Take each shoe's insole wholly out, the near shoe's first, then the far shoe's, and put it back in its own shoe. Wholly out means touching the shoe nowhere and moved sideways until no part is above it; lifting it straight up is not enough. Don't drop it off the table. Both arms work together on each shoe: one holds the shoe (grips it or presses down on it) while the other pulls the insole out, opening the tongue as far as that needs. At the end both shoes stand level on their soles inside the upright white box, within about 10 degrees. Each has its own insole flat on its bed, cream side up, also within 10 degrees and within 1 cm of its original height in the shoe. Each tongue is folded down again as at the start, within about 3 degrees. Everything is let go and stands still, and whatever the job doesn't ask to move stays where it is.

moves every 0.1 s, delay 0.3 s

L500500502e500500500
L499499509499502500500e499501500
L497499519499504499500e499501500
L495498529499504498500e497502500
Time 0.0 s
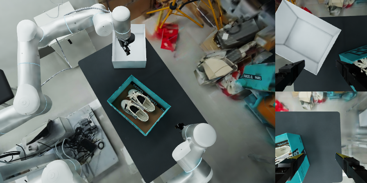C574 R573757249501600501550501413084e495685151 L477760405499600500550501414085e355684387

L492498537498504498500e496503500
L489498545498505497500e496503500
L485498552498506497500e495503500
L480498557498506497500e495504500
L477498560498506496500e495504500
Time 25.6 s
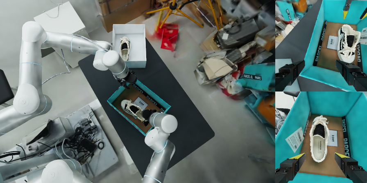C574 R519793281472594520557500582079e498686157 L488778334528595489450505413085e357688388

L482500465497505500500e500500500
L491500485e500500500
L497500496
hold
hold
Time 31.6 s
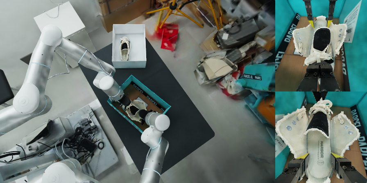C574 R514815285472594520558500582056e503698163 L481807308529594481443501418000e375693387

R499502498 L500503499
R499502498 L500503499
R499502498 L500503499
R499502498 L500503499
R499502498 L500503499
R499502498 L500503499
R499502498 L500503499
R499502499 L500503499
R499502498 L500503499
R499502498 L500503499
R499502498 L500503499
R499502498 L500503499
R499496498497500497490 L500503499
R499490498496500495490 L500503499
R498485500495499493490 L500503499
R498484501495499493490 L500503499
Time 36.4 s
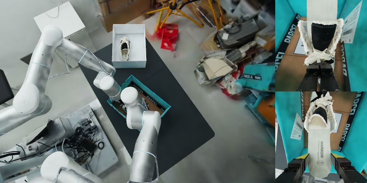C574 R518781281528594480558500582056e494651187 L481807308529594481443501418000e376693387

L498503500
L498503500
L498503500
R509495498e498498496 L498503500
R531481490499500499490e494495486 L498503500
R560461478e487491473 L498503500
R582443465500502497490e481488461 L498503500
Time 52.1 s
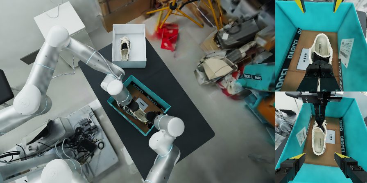C574 R525783276471594520557500582078e495682154 L497796296528594481443500418000e391690383

R503494499 L505509498
R503495499 L503508499
R502495499 L502508499
R502492499 L500500500
R502491499 L499492501
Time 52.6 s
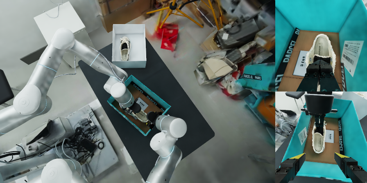C574 R527780276471594520557500582078e494680153 L500800294528594481443500418000e396691382

R502491499 L498487502
R501491500 L498484502
R501491500 L498483501
R501490500 L498483501
R502490499 L498483501
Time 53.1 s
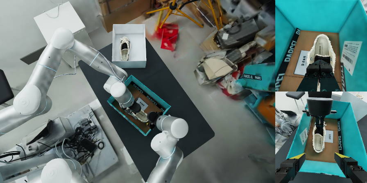C574 R528776275471594520557500582078e494679153 L499797295528594481443500418000e394691382

R501493499 L499487501
R501497500 L500494500
hold
hold
hold
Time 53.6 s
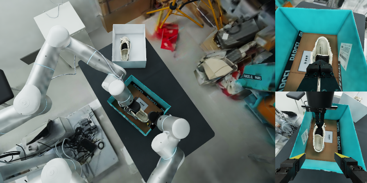C574 R528772275472594520557500582078e493677152 L498791296528594481443500418000e390689383

L499489510500502500500e489498503
L497465534501506500500e464493508
L496445554501506498500e443489510
L498447549500503497500e447490507
L498472526e472495503
L500491506
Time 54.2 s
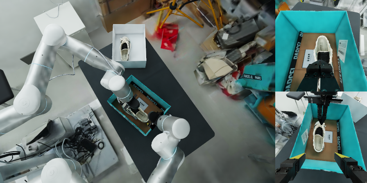C574 R528772275472594520557500582078e493677152 L496781306526594479435501424000e383687385

hold
hold
hold
L501500501e499501500
L504501507501501500500e499501500
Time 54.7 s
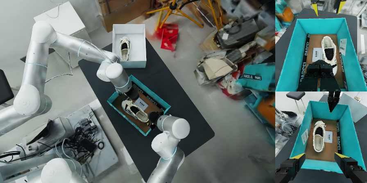C574 R528772275472594520557500582078e493677152 L496774313527594479435502424000e372685386

L508501516502502499500e500502500
L513501526502502499500e500503501
L516502536503502500500e501504501
L519503545504502501500e503504501
L522503551504503501500e504504500
L523502556504503500500e504505500
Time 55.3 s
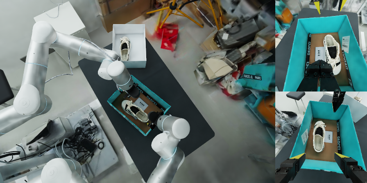C574 R528772275472594520557500582078e493677152 L499774321526595481431505428000e373686386

L522502563504503501500e504505501
L519502569504504502500e504505501
L518501574504505501500e504506501
L515500577503505501500e504506501
L510501580503505502500e505506500
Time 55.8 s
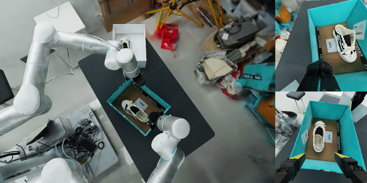C574 R528772275472594520557500582078e493677152 L508776348522597486423509437000e374688387

L506501582502505502500e505506500
L502500581501505502500e506507500
L497500582501505502500e505507500
L493499580500506501500e505507500
L488498578500506500500e505506500
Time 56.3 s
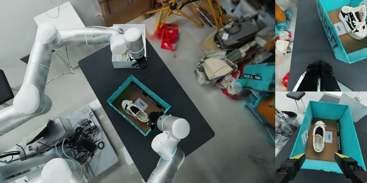C574 R528772275472594520557500582078e493677152 L511777384516598488413508452000e376691387

L483498576499506500500e505506500
L479499572498506500500e506507500
L477498569498506500500e507507500
L474498564497506499500e507506500
L474497559497505498500e506506500
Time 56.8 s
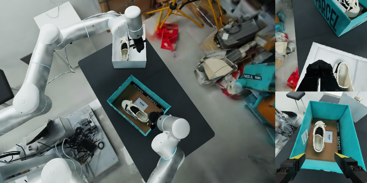C574 R528772275472594520557500582078e493677152 L504776419512598484405507469000e379693387

L471498554497505498500e505506500
L471498548497505497500e505505500
L472497543497504496500e504504500
L471499538497504496500e503504500
L472499533498504496500e504505500
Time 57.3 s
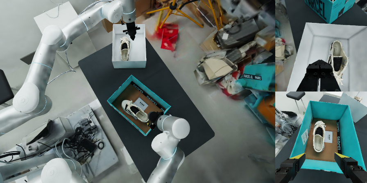C574 R528772275472594520557500582078e493677152 L491775445512597477401508485000e382696387

L474500529498504497500e504504500
L477500524498503497500e504504499
L482499520498501497500e503503500
L485499515499501497500e502502500
L491499510499501497500e501501500
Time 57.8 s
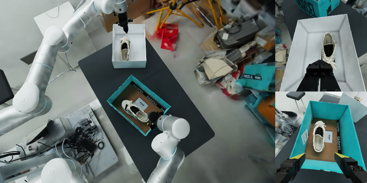C574 R528772275472594520557500582078e493677152 L478774460515595471401514496000e383698387

L490502507e501501500
L495501504e501501500
L499501501
hold
hold
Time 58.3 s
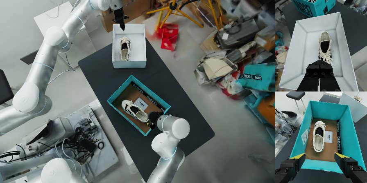C574 R528772275472594520557500582078e493677153 L473774464517594470402518498000e384698386

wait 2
R501500502499501499500e501499502
R502500509e505500508
R504500519498503498500e510501516
R507501530497505497500e514503524
R508500541497505496500e518504533
R507500551498507496500e520505541
R505500560498508495500e521506547
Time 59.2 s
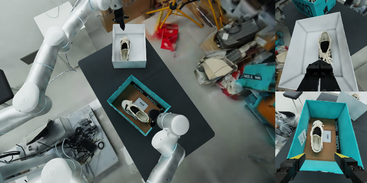C574 R530773281475595518562502579078e496678159 L473774464517594470402518498000e384698386

R502500567498509495500e520508554
R497498577499510495500e519510561
R492498583500511495500e516512565
R484497588501512496500e512513569
R476497591502512497500e507514572
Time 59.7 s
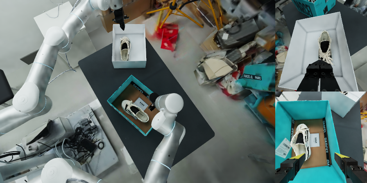C574 R532773310485598517576500565078e505681182 L473774464517594470402518498000e384698386

R470497592503512497500e502515573
R462497592504513498500e497516573
R455497590504513500500e491516572
R450498586505512501500e486516570
R447498581505512501500e482516566
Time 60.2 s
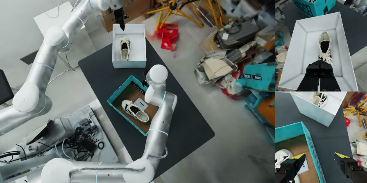C574 R522772353496598522591494542078e508688215 L473774464517594470402518498000e384698386

R444499573504512502500e479516561
R442499566505511503500e477515556
R444499558505510503500e476514549
R449501549503509503500e476512543
R453500541503508504500e478511536
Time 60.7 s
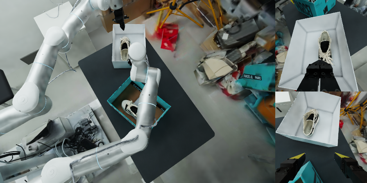C574 R496772391500596530598495517078e501695245 L473774464517594470402518498000e384698386

R461499532503506503500e481509528
R473499522502504502500e486506520
R485500513501503501500e491504512
R495500506e496502505
R500499502
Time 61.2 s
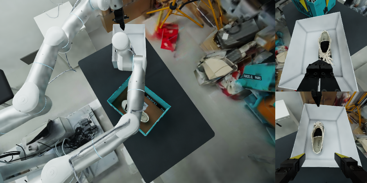C574 R475773409499594534600500504078e492700262 L473774464517594470402518498000e384698386

hold
hold
hold
hold
hold
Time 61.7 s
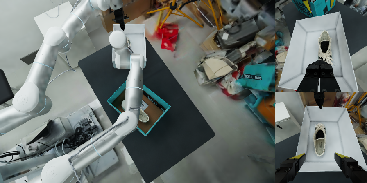C574 R474773410499594534600500502078e489701265 L473774464517594470402518498000e384698386

R499514503e496502505
R497544507499501501500e488508514
R498569507e481512522
R502564503498501498500e482510519
R505536498498501497500e491505509
R503511498
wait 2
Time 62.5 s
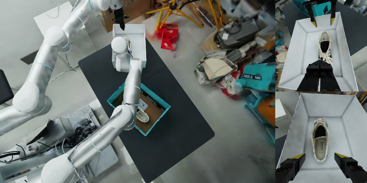C574 R474793414500594534600500501078e485704270 L473774464517594470402518498000e384698386

hold
L501507500e501503500
L502524501501501500500e501509500
L502543500502501500500e501515501
L499555498502501501500e500518501
L492556496502502504500e500517500
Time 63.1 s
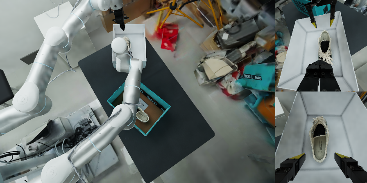C574 R474793414500594534600500500078e485704271 L474777464518594470402519498000e384700386

L493541496502502504500e501512500
L498518497e501504500
L499505498
hold
hold
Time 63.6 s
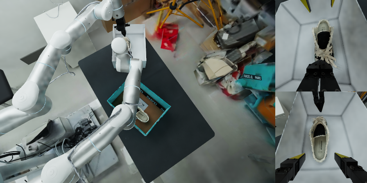C574 R474793414500594534600500500078e485704271 L474796464517595473402517500000e384706387

hold
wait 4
R500506502501500500460 L500503500
R501511504502501500460 L500506499
R500516503503501500460 L500509497
R500516503503500500474 L499510496
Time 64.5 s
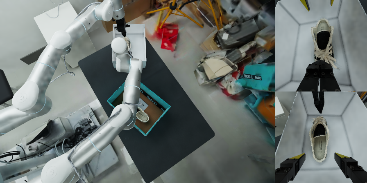C574 R474793415500594535600500500064e484705271 L474797464517595473402517500000e384707387

R501518502502500500487 L499510495
R500517503502500500500 L500510496
R500511501 L500507497
R500511502 L500506497
R501511505 L500506497
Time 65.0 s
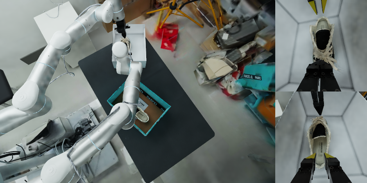C574 R474800417500591540600500500019e483707273 L474800462517595473402518500000e383708387

R501514504 L499507497
R500512505 L500507497
R500511505 L500506497
R500509504 L500506497
R500509503 L499505498
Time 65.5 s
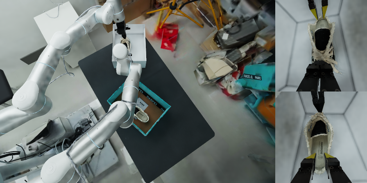C574 R474806418500592540600500500019e480710275 L474803461517595473402517500000e382709387

R500507504 L499505498
R500507503 L500505498
R500505503 L500504498
R500503502501501500540 L500505499
R500500502501501500540 L500506499
